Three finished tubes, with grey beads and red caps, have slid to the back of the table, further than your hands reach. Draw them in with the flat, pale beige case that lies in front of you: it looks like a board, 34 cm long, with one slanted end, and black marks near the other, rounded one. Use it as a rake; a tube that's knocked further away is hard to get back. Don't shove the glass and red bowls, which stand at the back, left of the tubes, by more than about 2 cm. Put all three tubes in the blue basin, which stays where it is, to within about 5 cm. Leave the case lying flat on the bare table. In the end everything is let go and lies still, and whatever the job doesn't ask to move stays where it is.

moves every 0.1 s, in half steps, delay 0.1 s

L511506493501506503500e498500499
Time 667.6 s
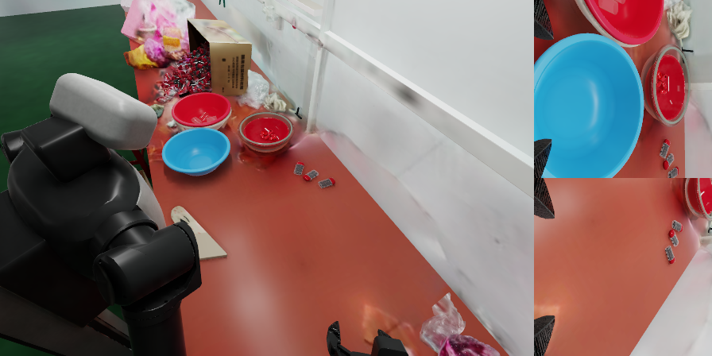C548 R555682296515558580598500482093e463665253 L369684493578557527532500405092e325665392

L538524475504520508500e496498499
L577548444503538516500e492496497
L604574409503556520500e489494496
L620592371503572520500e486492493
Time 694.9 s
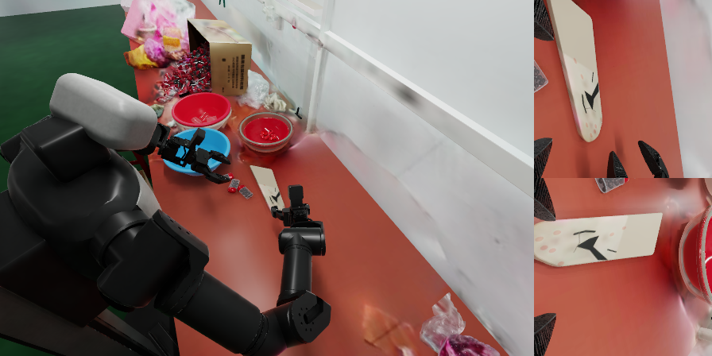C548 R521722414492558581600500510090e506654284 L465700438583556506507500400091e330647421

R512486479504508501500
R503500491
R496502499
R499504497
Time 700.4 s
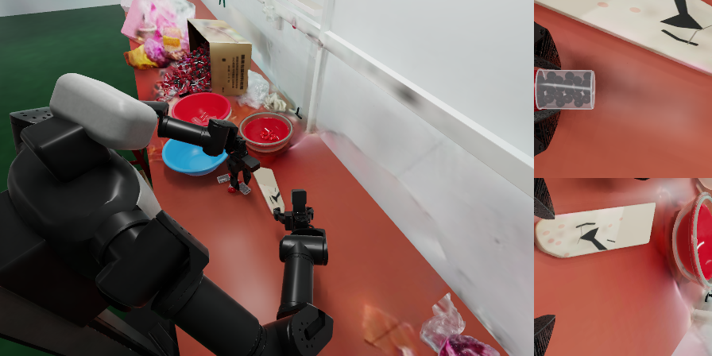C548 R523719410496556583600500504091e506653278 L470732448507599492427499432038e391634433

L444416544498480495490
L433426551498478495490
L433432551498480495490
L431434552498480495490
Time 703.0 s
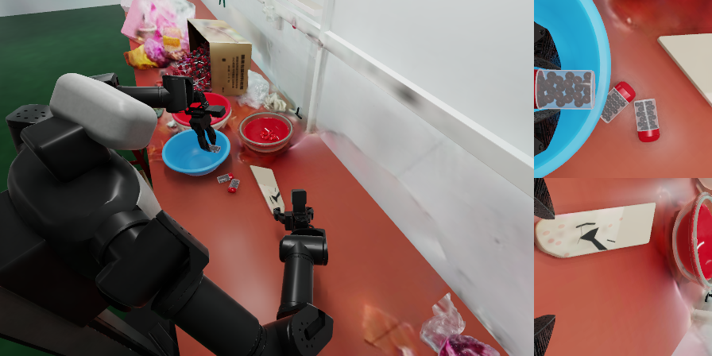C548 R523719410496556583600500504091e506653278 L436706481517598492466498406038e358621443

L471598564500474506490e548538491
L460598558501472509490e551538488
L454594552501474509490e547538487
L451586542503478510490e541534485
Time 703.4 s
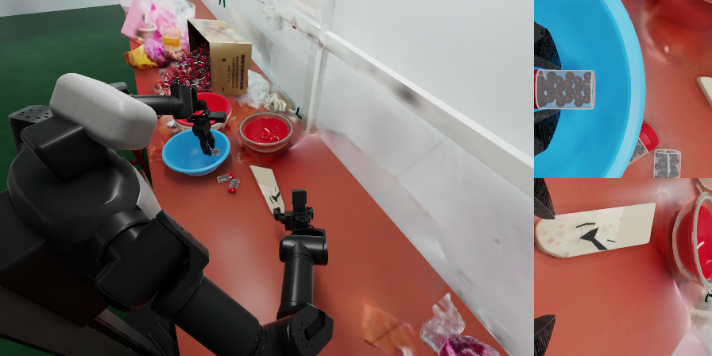C548 R523719410496556583600500504091e506653278 L430723494515599496483498401038e367627441

L451574531504480508490e534530487
L459554520502484507490e526524488
L473534512502490505490e516516491
L490516503e508508496
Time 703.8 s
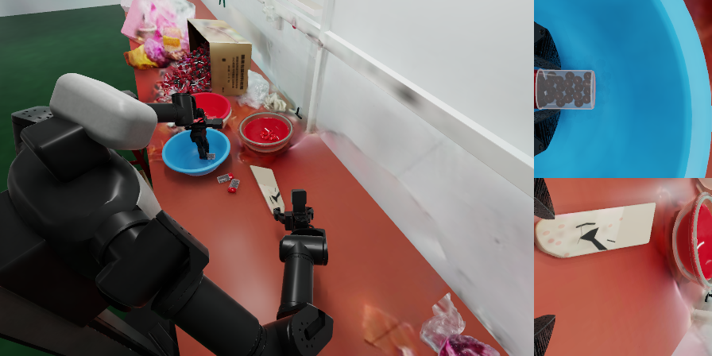C548 R523719410496556583600500504091e506653278 L422736500511599499496500400038e373632439

L498506499
L498504499
L498504499
L498504499
L499504497
L499504497
hold
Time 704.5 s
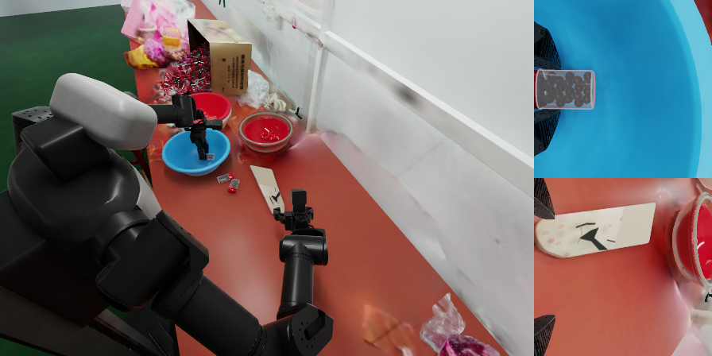C548 R523719410496556583600500504091e506653278 L421737501511599500497500400038e374633439

hold
hold
L500498500500500500514
L500496500500500500514
L500492500500500500512
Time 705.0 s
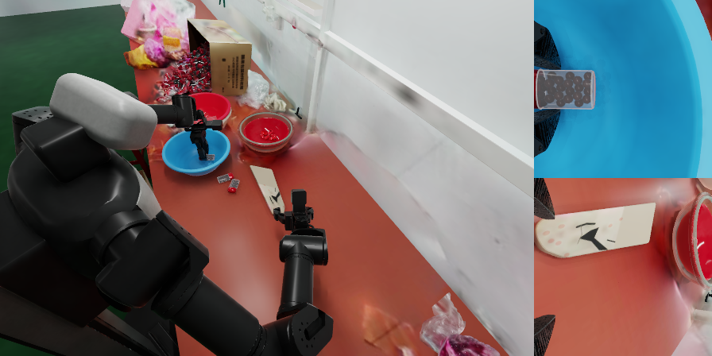C548 R523719410496556583600500504091e506653278 L422737500511599500497500400043e374633439

L499490502500500500505
L502468501
L506448496499502502500
L528436474499506502508
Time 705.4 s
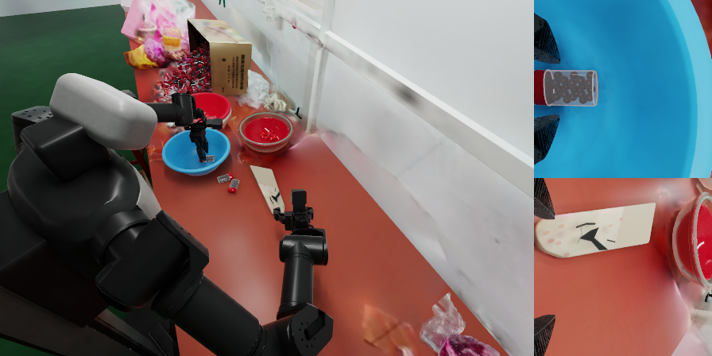C548 R523719410496556583600500504091e506653278 L421733499510600499497500400051e372631440

L546434453501510503508
L561436437501512503516
L561436437501512504512
L561438437501512504518
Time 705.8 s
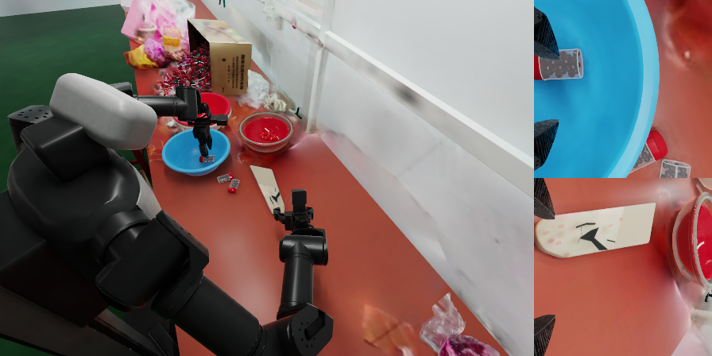C548 R523719410496556583600500504091e506653278 L430721490507600499492499400062e370626442

L563438435503512503513
L561440435503512503518
L561440435501512503513
L551450446499508502513
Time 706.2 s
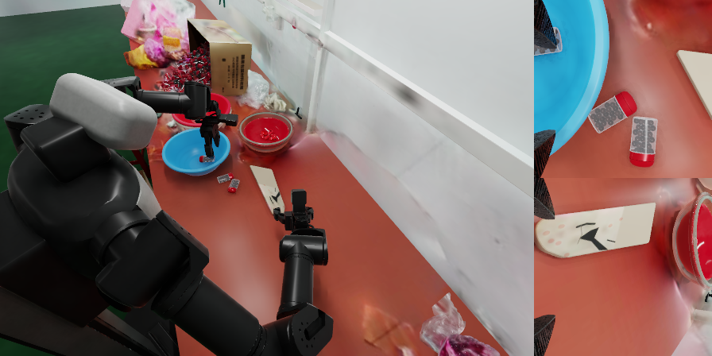C548 R523719410496556583600500504091e506653278 L441710476503600500485500401081e375621442

L542460458501506503508
L521478478501504503505
L509490493
hold
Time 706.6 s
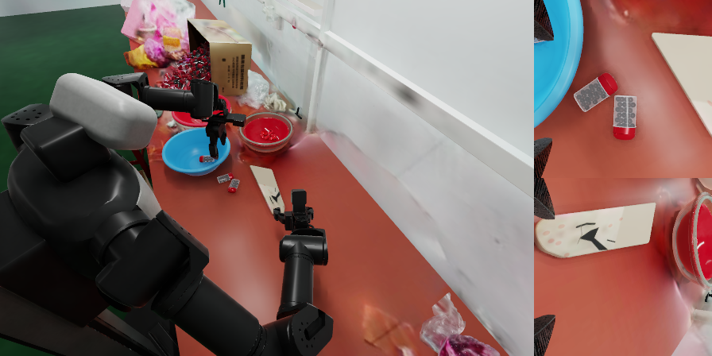C548 R523719410496556583600500504091e506653278 L448703469502600500481500402091e380618442

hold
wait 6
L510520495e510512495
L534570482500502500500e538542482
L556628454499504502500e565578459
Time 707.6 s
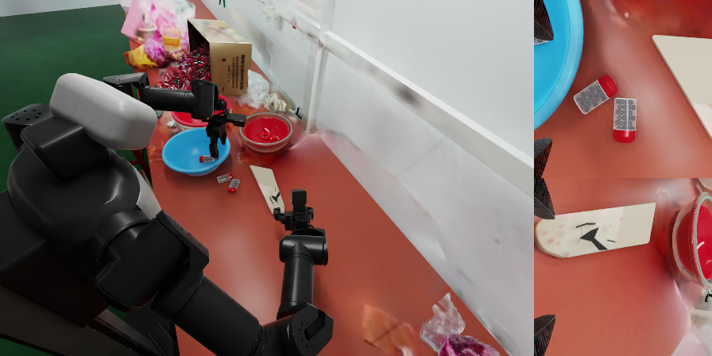C548 R523719410496556583600500504091e506653278 L449706470502600501481501402091e382620441

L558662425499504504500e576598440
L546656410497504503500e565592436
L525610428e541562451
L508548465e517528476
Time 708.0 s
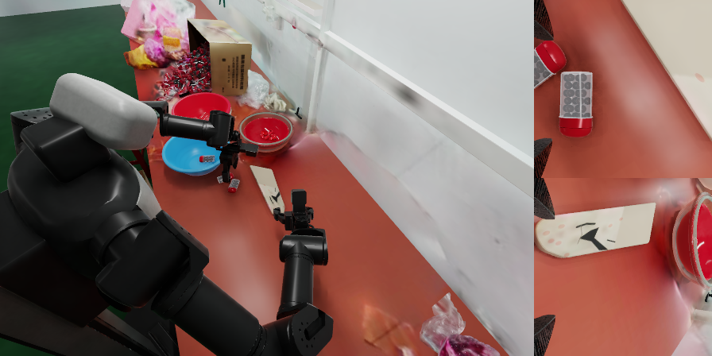C548 R523719410496556583600500504091e506653278 L459734458500600501478501402091e394635432

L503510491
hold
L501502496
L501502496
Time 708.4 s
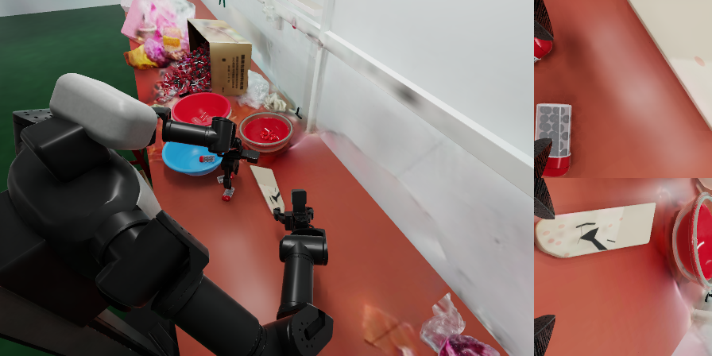C548 R523719410496556583600500504091e506653278 L460737455500600501478501402091e396638429

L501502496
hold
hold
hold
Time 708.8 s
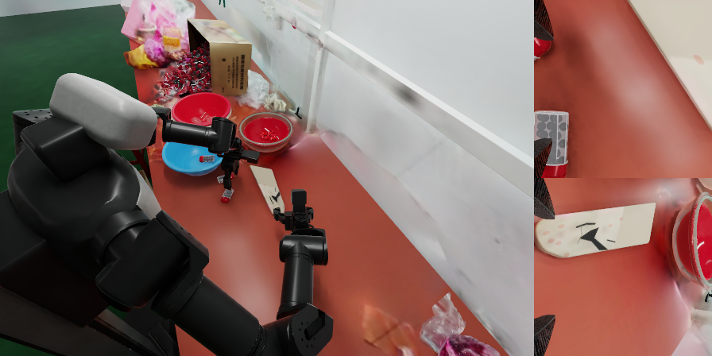C548 R523719410496556583600500504091e506653278 L460738455500600500478500402091e396638429

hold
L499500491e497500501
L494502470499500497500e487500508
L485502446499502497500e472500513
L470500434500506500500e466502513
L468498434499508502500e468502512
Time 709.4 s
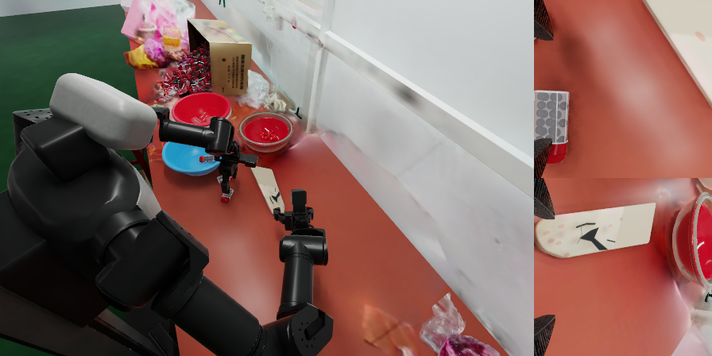C548 R523719410496556583600500504091e506653278 L458738447501600500478500403091e393638431

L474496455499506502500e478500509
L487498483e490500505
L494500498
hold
